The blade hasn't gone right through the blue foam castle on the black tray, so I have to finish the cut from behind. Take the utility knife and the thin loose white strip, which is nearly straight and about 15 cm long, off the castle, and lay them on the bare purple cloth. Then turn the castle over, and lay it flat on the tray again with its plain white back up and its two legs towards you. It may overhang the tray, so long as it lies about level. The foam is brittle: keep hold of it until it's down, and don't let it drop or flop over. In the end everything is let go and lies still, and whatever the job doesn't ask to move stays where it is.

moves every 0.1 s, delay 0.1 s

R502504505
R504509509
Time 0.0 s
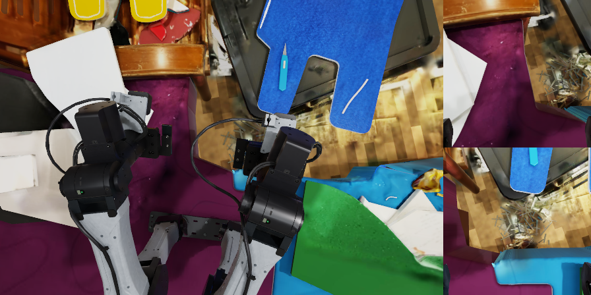C585 R519654262507589546599500485098 L449653275505588547599500489098

R510521523500499500491
R515532536501499500491
R522542551502499499486
R525546561504498499491
R527546567507498498486
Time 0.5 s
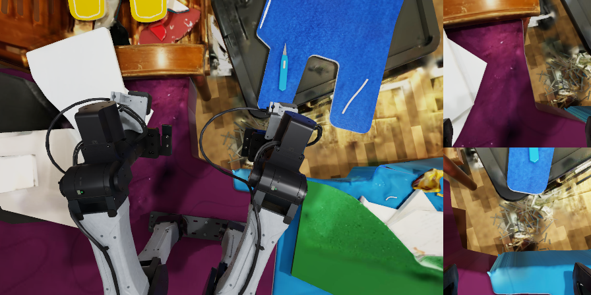C585 R523666270505591542599501485084 L449653275505588547599500489098

R528546569508497498490
R528545570509497498486
R528544570509497498491
R527545570509497498486
R526545568508497499491
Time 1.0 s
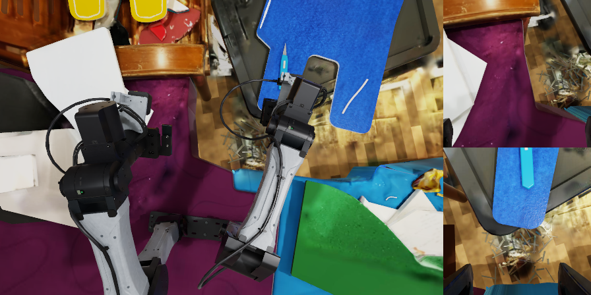C585 R533688292505591542599501486062 L449653275505588547599500489098

R524541566509497498490
R523536565510497498494
R517530554509497498495
R512527546508498498500
R507519534507498499500
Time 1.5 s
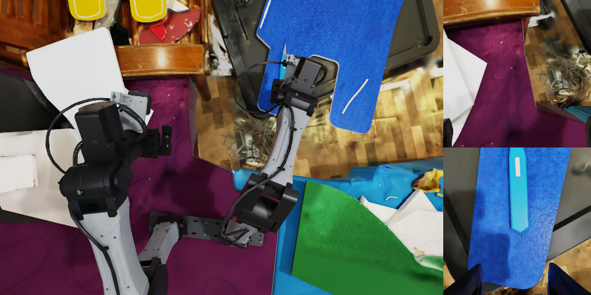C585 R541710312505590543599501488049 L449653275505588547599500489098

R504511526507498499500
R503502519506499499500
R502497516506499499500
R501497513505499500500
R500497511504499500500
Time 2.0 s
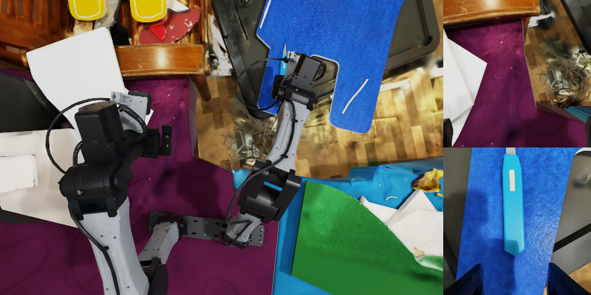C585 R543715317506589546599500488048 L449653275505588547599500489098

R500498510503499500500
R499499509503499501500
R499499509503499501500
R499499509503499501500
R499499509
R499499509
R500499508
R499499505
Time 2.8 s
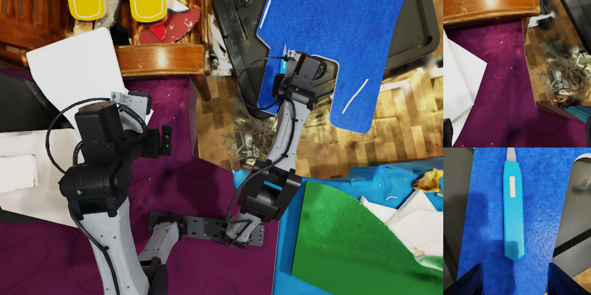C585 R543714318505588548599500489048 L449653275505588547599500489098

R499499503
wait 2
R500503503
R500506505
R500515511
R500522515
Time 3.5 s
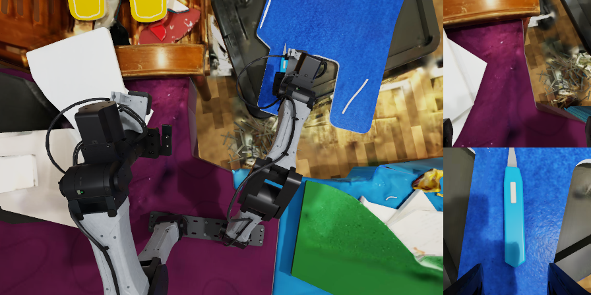C585 R543715320505587549599501489048 L449653275505588547599500489098

R499531520500499500500
R498535524
R498533524
R499528523
R500520517
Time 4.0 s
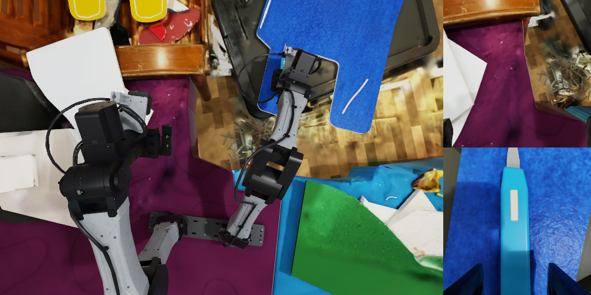C585 R544729327504588547600501490048 L449653275505588547599500489098

R501513514
R500507510
R500504507
R498503504500500499464
R498503502500500499464
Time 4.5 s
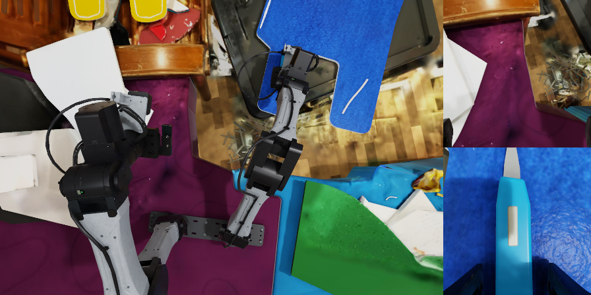C585 R544734331504587549600501490040 L449653275505588547599500489098

R498503501499500499481
R498503501499500499491
R498502501499500499491
R498503500499500499491
R498503500
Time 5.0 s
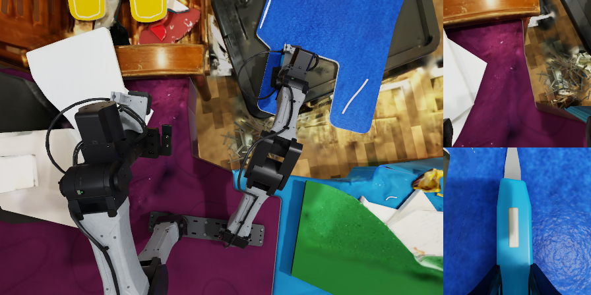C585 R544734332504587549600501491022 L449653275505588547599500489098

R498503500
R498503500
R498503500
R498503500
R499502499
R499502499
R499502499
R499502499
R499502499
R499502499
R499502499
R500502499
R500502499
R500502499
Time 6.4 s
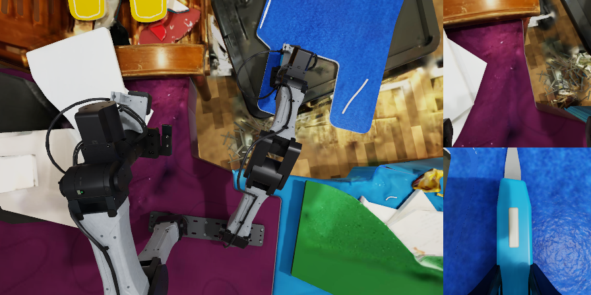C585 R544734332505587549600500491022 L449653275505588547599500489098

R500502499
R500502499
R500502499
R499502499
R500502499
R500502499
R499502499
R499502499
R500502499
R500502499
R500498499
R499495499
R499484498
R498474497
R493464491500497500490
R488455485501494500490
R478451472502489500490
R468450461504485500490
